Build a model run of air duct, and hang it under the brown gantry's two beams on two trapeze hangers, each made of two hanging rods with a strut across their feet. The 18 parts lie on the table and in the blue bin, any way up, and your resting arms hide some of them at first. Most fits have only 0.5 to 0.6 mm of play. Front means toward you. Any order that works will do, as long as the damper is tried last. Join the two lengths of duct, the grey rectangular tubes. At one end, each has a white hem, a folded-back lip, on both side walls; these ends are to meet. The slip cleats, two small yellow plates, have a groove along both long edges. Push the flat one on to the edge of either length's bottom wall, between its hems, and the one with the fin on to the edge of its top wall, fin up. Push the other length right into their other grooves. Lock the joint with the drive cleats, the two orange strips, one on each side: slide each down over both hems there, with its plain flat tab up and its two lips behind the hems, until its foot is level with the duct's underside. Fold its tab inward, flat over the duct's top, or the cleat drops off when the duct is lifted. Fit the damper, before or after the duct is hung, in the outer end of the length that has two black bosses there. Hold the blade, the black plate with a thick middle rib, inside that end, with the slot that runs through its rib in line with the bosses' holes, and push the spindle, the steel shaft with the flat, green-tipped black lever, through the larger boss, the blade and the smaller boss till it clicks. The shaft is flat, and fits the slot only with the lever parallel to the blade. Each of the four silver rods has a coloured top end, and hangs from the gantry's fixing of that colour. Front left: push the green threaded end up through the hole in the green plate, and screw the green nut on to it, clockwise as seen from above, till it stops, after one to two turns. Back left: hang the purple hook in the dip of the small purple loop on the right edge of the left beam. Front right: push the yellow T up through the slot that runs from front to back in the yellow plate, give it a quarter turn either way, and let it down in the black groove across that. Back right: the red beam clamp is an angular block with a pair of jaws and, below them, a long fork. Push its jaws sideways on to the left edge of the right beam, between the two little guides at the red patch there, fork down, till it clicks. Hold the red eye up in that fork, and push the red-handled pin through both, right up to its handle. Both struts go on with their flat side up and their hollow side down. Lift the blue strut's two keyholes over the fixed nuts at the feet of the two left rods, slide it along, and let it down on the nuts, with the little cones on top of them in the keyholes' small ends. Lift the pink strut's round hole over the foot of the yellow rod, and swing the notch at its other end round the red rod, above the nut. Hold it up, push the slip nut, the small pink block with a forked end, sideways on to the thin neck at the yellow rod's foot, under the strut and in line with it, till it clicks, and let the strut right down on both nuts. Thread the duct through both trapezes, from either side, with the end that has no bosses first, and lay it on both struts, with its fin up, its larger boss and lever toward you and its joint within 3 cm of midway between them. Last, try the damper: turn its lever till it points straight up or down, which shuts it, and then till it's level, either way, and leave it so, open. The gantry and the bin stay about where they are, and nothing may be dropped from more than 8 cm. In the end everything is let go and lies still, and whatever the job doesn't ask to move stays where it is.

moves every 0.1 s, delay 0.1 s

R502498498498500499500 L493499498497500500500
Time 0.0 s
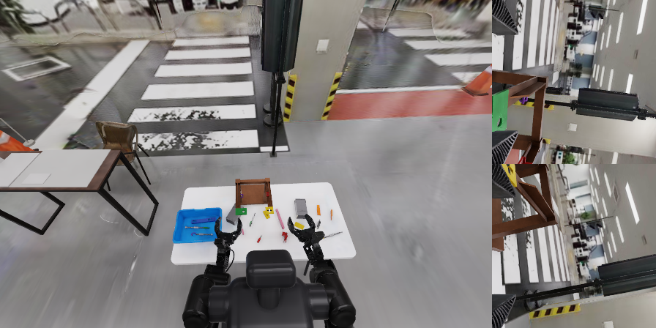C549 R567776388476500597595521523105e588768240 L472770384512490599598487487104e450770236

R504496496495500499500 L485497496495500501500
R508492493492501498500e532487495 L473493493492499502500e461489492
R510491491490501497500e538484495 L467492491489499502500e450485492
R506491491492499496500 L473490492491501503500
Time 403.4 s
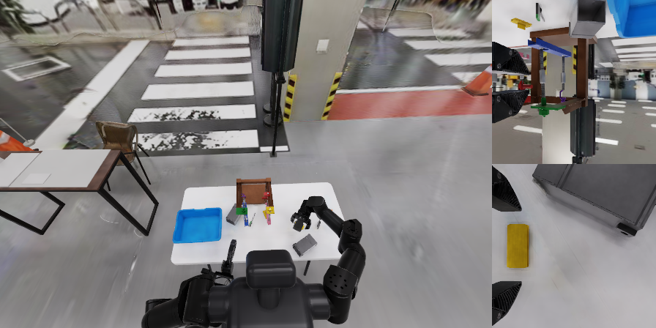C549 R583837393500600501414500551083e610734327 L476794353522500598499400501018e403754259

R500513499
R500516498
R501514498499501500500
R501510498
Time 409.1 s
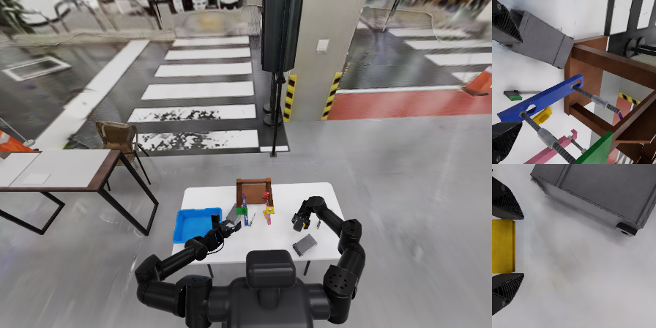C549 R583838393500600500414500552066e610734327 L476811392546554571588464470090e394738291

L498519528500506512500
L498516527501505511500
L497516527501505511500
L497522528500505512500
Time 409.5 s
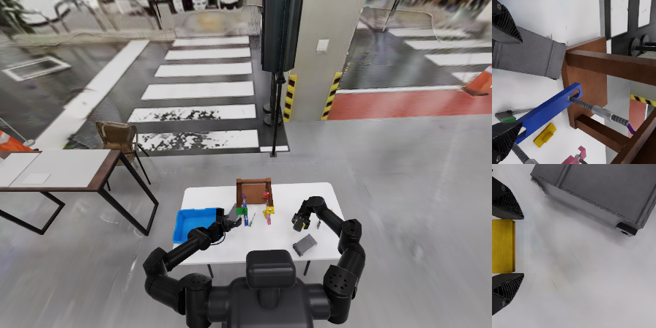C549 R583838393500600500414500552066e610734327 L475819403542562567590480462090e401741300

L497520530500505511500
L497518525500504509500
L496515521500503508500
L498513517500502506500
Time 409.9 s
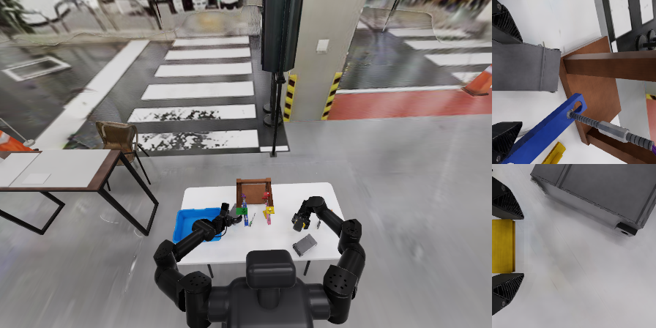C549 R583838393500600500414500552066e610734327 L475827413537567564589492456090e408743309

L498510515500502505500
L498509511500502504500
L497506508500501503500
L498505506
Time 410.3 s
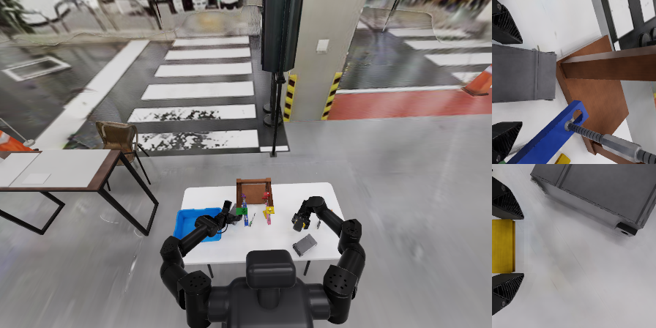C549 R583838393500600500414500552066e610734327 L475830417536569563589496454090e413744313

L499505506500501502500
L499505506500501503500
L498505506
L498505507500501502500
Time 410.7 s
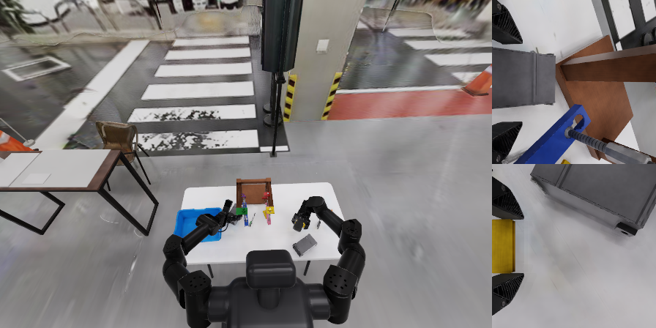C549 R583838393500600500414500552066e610734327 L475832419534570563588499453090e415744315

L498503505
L499500503
hold
hold
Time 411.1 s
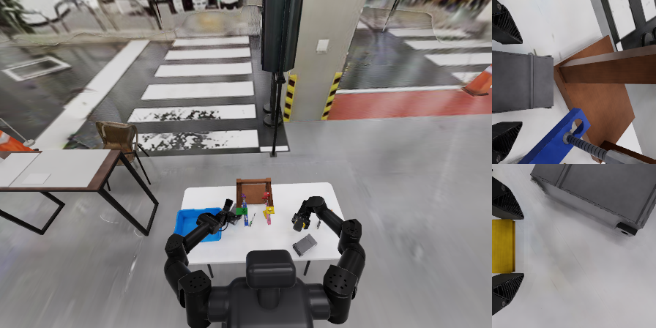C549 R583838393500600500414500552066e610734327 L474833421534570562588500452090e417745316

hold
L500503501
L501505501
L502509503
L502512504
L501514504
